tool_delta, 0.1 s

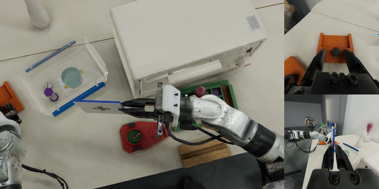R -34 617 137, -100 1 6, 6 2 100, 4. L -363 796 171, -46 62 63, 81 0 59, 43. Camera 819, 0 97 26, 100 0 0

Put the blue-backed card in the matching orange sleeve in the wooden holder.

R500500500500500500496 L500500500499500501457
